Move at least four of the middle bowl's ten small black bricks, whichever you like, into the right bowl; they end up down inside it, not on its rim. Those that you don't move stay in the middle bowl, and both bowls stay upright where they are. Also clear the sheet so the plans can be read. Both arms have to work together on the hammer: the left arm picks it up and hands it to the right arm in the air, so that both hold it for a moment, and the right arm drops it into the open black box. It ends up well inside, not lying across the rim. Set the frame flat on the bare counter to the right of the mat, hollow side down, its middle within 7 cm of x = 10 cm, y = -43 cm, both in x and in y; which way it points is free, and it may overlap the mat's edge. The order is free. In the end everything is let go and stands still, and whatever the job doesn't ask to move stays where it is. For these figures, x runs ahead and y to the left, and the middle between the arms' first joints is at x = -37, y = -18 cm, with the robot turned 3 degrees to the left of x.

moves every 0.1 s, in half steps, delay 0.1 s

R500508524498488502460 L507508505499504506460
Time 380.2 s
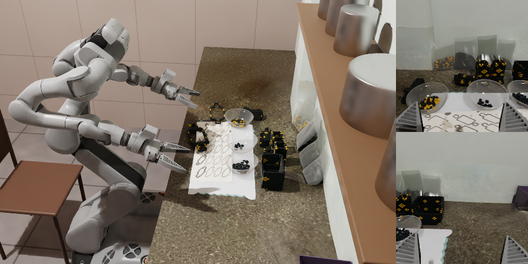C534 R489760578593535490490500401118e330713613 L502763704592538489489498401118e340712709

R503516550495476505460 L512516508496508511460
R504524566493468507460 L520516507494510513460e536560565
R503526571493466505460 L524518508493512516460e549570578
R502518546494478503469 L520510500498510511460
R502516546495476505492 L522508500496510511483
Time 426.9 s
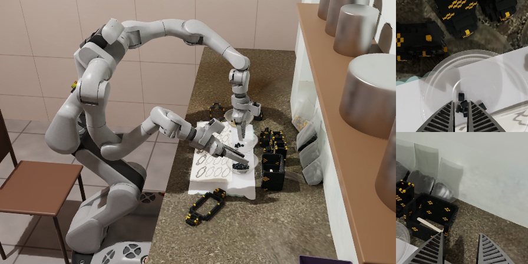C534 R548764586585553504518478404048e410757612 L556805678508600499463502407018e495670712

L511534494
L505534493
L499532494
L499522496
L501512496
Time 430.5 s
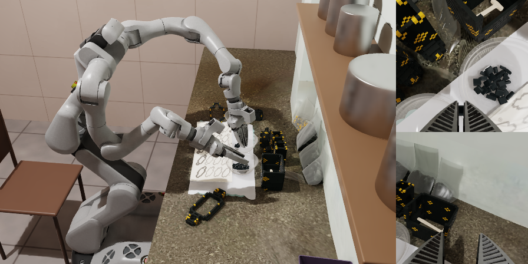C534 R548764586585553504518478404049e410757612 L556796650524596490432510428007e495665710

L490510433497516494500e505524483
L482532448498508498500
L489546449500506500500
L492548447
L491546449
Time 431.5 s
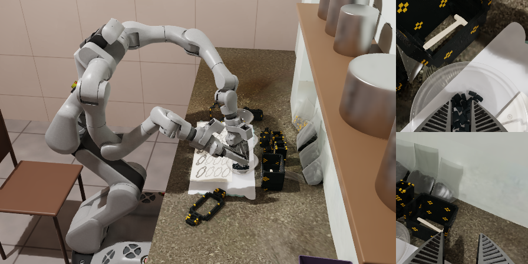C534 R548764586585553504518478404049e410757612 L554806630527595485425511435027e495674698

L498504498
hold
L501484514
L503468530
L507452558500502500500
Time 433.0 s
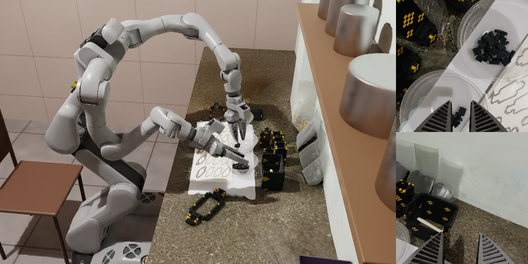C534 R548764586585553504518478404049e410757612 L551797666516599493414510449027e493662718

L495496542507506505500
L497496527505504503500
L498496525
L498496525502502502500
L498498523503504504500
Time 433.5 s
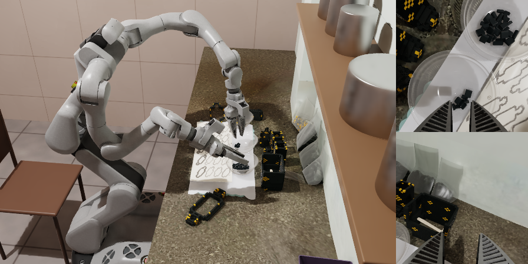C534 R548764586585553504518478404049e410757612 L550797674512599496412509453027e493660720

L499498516
L502496512
L502496510502502500500
L500498510e499490492
L499498508
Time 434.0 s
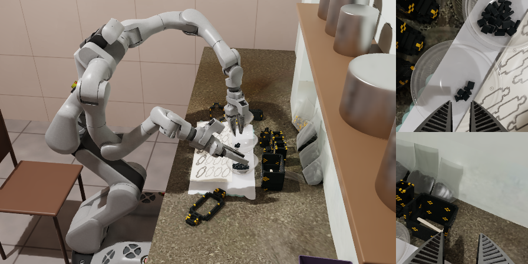C534 R548764586585553504518478404049e410757612 L549797678511599498411509455027e492659721

L502494502500502500500
L500496500
hold
hold
hold
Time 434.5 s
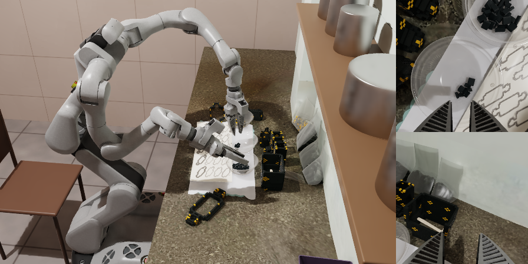C534 R548764586585553504518478404049e410757612 L549797679511599498411508456027e492658720

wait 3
L501512492498508502495
L499524482499516504495
L497538470497522507495
L497548462496528509495
L495548464495526507495
L494542469497522507500
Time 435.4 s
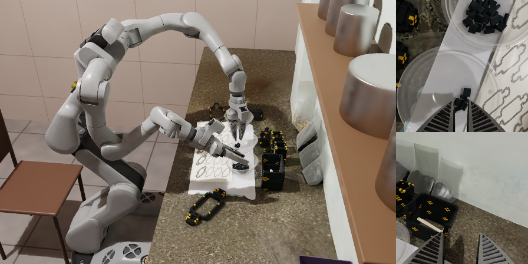C534 R548764586585553504518478404049e410757612 L550804674506600494404504472018e494662714

L494538479499514504500
L497534486498506502500
L495532495
L495530497
L498520498
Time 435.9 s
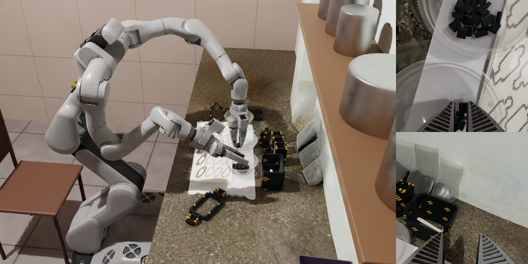C534 R548764586585553504518478404049e410757612 L549812670502600492402501480017e495668709

L500512500
L500506500500500500495
L498504500500500500495
L498502500500500500495
L498502500500500500495
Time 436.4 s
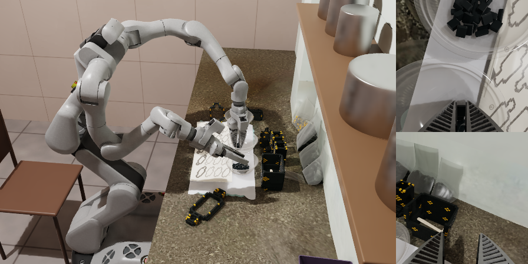C534 R548764586585553504518478404049e410757612 L549814670502600492402501480012e495670708

L498502500500500500495
L498502500500500500495
L498502500500500500495
L500500502500500500495
L501476496500498498509
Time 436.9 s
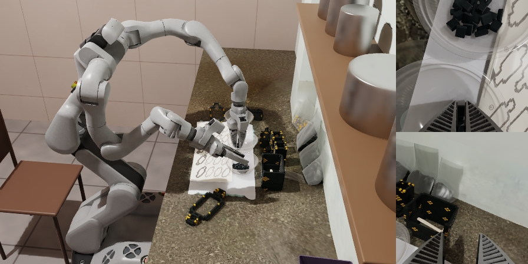C534 R548764586585553504518478404049e410757612 L549814669502600492402501480010e495669708

L504450491499494496500
L517430472500482490500
L527426458501472482500e495478519
L522440463501474484500e497490519
L507464484502478491500
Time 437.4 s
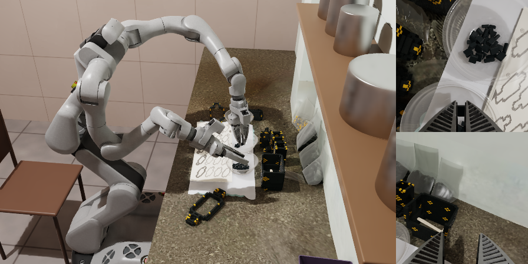C534 R548764586585553504518478404049e410757612 L554800662513599492406510468010e494664711

L501482494501488496500
L498494498
L496500501
hold
hold
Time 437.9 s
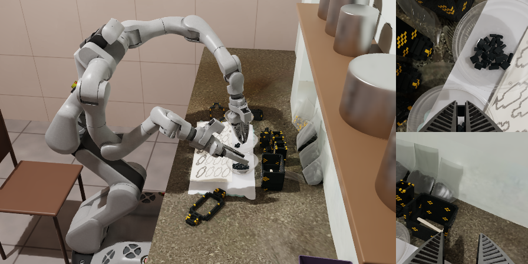C534 R548764586585553504518478404049e410757612 L555797660517598494409514461010e494664712

L493498485498492500500
L490500469496484501500
L487504454494478499500
L485506442490472500500
L481510438490470500500
L481512438490470500500
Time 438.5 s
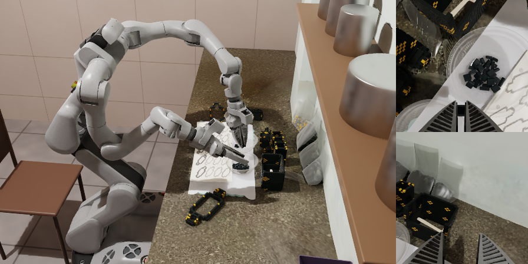C534 R548764586585553504518478404049e410757612 L552796649519598491418511443010e495668710

L486528437492478499500
L492542445494486499500
L491548453496494499500
L495548462
L498530480500500500519
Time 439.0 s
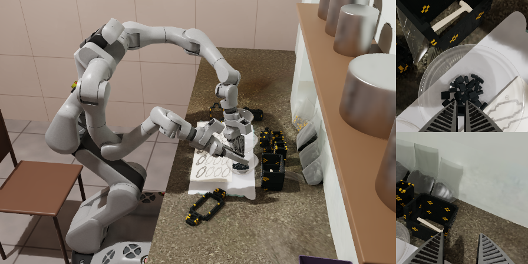C534 R548764586585553504518478404049e410757612 L550804636521597488427508432010e496676705

L497512492500500500519
L502502498500500500511
hold
hold
hold
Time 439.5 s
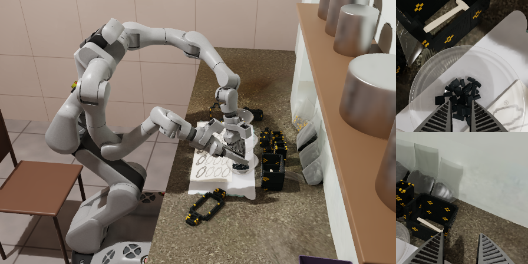C534 R548764586585553504518478404049e410757612 L550807635521597488428507431027e496678702

hold
L502480510
L502458524
L503446550500490502500
L504446566501478504500
L503466571499470506500
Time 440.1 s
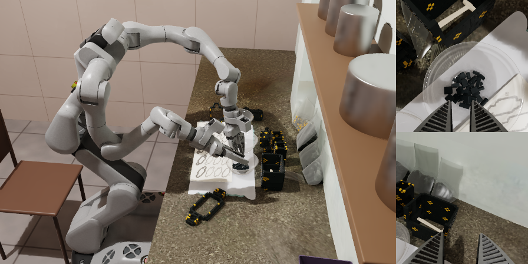C534 R548764586585553504518478404049e410757612 L549800641520597490431507428027e496674708

L500484567499466506500
L502494565499464506500
L500498565499464506500
L498496565497464507500
L499496561497466507500
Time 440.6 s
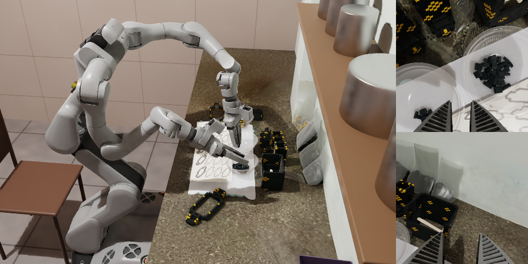C534 R548764586585553504518478404049e410757612 L547797659515599494457502410027e494672720

L502498542499478504500
L502498534500482502500e495474507
L498496533501482504500e495468505
L511484524498482500500
L508490521498486500500
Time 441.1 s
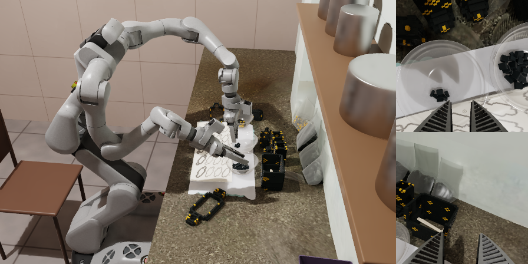C534 R548764586585553504518478404049e410757612 L546797667512599497472500404027e493669725

L501498518498490502500e498480498
L501498514500492502500e499474492
L509486506500492498500
L507490505498492500500
L502498510498492502500
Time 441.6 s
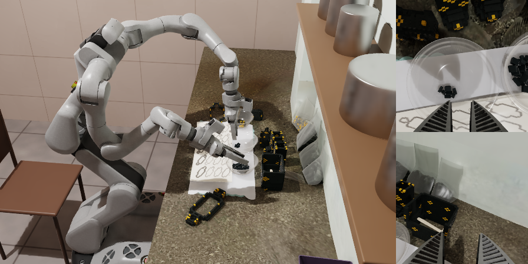C534 R548764586585553504518478404049e410757612 L546797671511599497479500402027e492665726

L503498514500494500500e499482494
L501498514500494500500e499478492
L506488501498494498500
L506492497
hold
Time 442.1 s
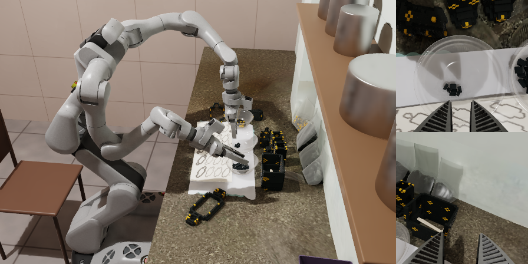C534 R548764586585553504518478404049e410757612 L546797674510599497484499401027e492663725

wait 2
L519518505500498502495
L536538510501500504495
L538552509503502506495
L540556505503502506495
L524540500501502504495
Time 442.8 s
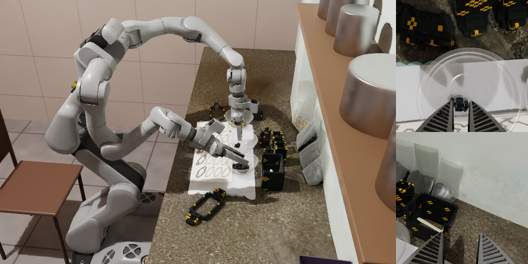C534 R548764586585553504518478404049e410757612 L554803676509600498486500401021e494669718

L508532497
L506530497
L501532496
L497530494
L489522496
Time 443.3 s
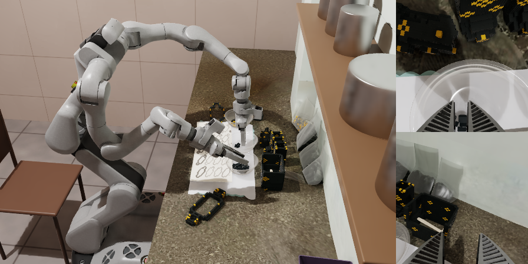C534 R548764586585553504518478404049e410757612 L558812677508600499485500401018e496676710

L482512499
L484506503
L487502506
L491500504
L496500501
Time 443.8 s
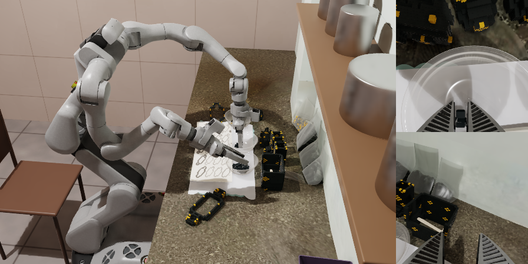C534 R548764586585553504518478404049e410757612 L554814677507600499484500401018e496677712

L500500500500500500495
L500500500500500500495
L500500500500500500495
L498500500500500500495
L498500500500500500495
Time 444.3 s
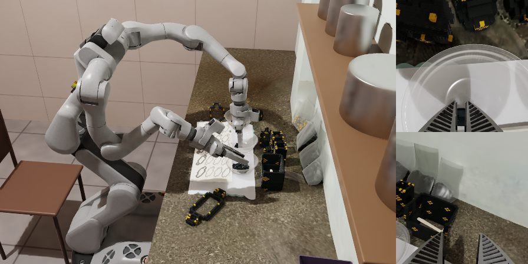C534 R548764586585553504518478404049e410757612 L554814677507600498484500401011e496676712

L500500502500500500495
L500500502500500500495
L500500500500500500495
L502486500500500500509
L502472500
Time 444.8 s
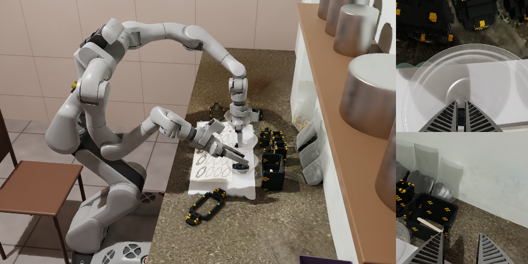C534 R548764586585553504518478404049e410757612 L554814677507600499485500401010e496676713

L502462489
L500458478499500496500
L500448455497502492500e494474532
L504440442494500489500e494470532
L500452453494498491500
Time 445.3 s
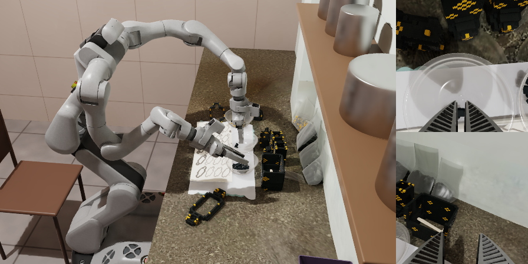C534 R548764586585553504518478404049e410757612 L554802669512599497484499401011e495670716

L501458461496500491500
L504474477499500494500
L502490489
L501498496
L501498496
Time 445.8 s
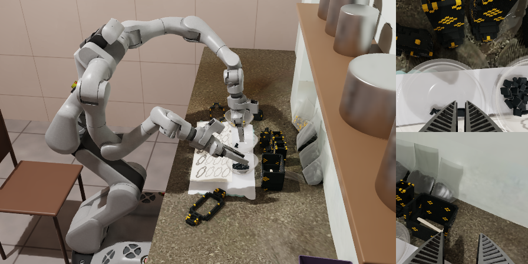C534 R548764586585553504518478404049e410757612 L555797665515599496485498401011e494667719

L501498496
L501498496
L501498496
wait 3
L500500469495500497500
L499500441493500493500
L497502427492500491500
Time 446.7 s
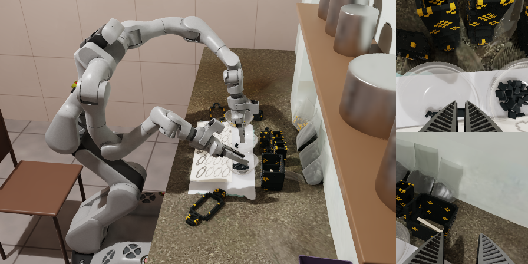C534 R548764586585553504518478404049e410757612 L555796660517598494485496401011e494667718

L499502427494500491500
L499502427494502491500
L497504452495502493500
L496518454495502495500
L498532443495500495500e505518460
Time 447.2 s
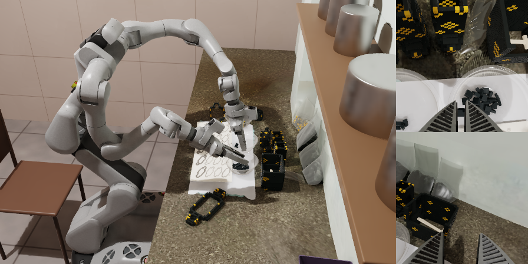C534 R548764586585553504518478404049e410757612 L555797645524596488485492401011e495669714

L495528452e505512460
L494536465
L494550469
L493540483500502500518
L495518495500502500518
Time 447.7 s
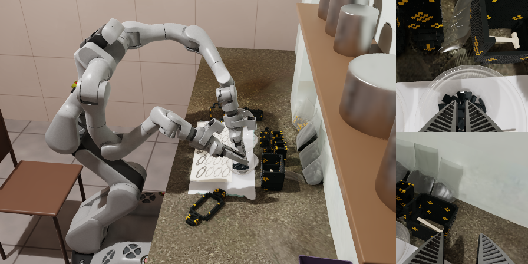C534 R548764586585553504518478404049e410757612 L555805634526596486485490402014e496673706

L500506502502500500511
L500504502
L498504502
L499504504
L498502502
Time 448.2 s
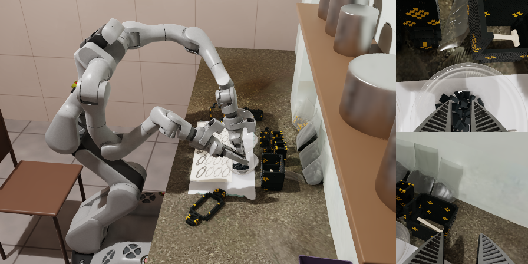C534 R548764586585553504518478404049e410757612 L554806634526596487485491402027e496674705

L500480502
L500458500
L495428507498500500540
L486410513498502500540
L473410529500502498534
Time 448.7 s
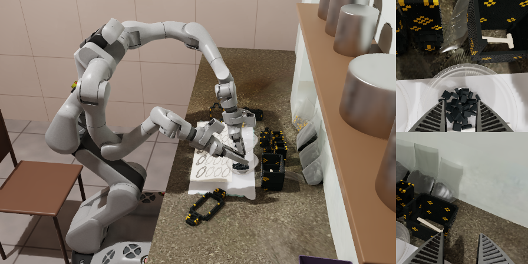C534 R548764586585553504518478404049e410757612 L553797635526596487485490402054e495669709

L458418538500500498517
L455422543500498500508
L457422542
L468434534e472440546
L474448527e473444531
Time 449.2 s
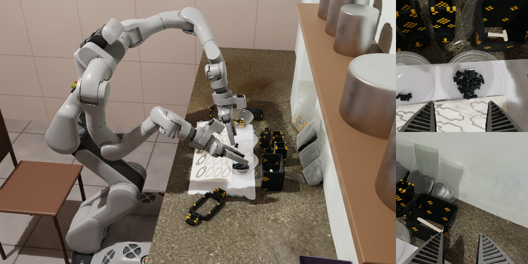C534 R548764586585553504518478404049e410757612 L541780645525596487485491402078e491657724

L492464512
L502482502
L502496500
hold
hold
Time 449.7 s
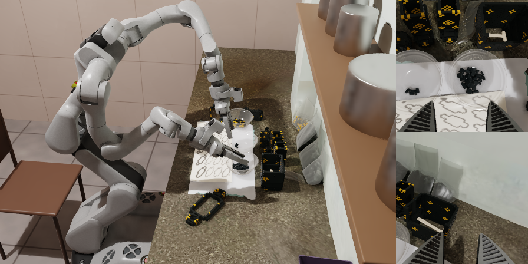C534 R548764586585553504518478404049e410757612 L539774647526596487485491402078e488650727

hold
hold
hold
hold
hold
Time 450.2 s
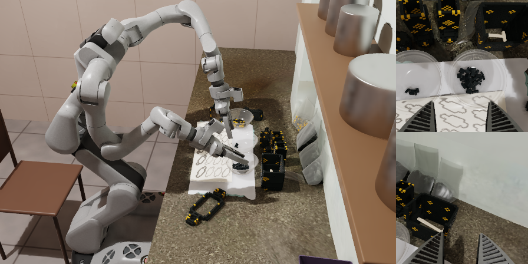C534 R548764586585553504518478404049e410757612 L539774647526596487485491402078e488650727

hold
hold
hold
hold
hold
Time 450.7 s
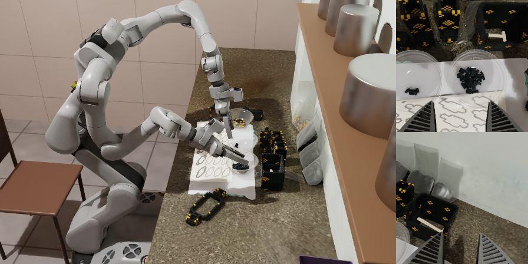C534 R548764586585553504518478404049e410757612 L539774647526596487485491402078e488650727

done
